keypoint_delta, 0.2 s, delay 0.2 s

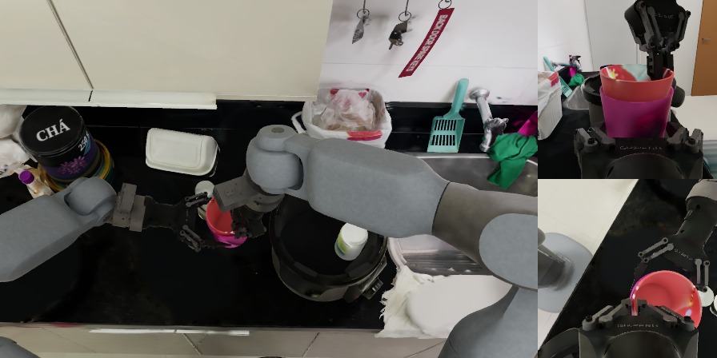R -56 851 345, -27 96 -2, -44 -11 89, 8. L -69 896 385, 96 28 -4, -5 4 -100, 85. Camera 1308, 1 87 49, 100 -2 0

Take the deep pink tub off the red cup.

R500500500504502491495499509 L501500498501499521499501480
